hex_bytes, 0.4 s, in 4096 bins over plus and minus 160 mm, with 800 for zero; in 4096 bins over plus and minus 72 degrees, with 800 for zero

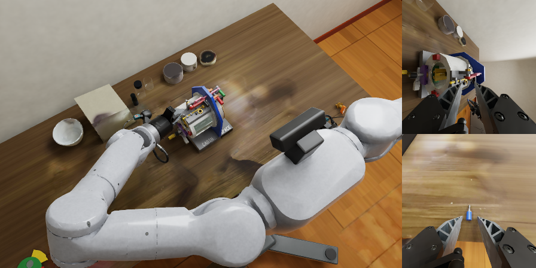R 433 1114 512, -32 83 46, 82 0 58, 28. L -64 893 483, 54 47 70, 39 -88 28, 23. Camera 1134, 0 91 42, 100 0 0

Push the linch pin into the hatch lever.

8017F88257F880380AFFF800800800800800800B96
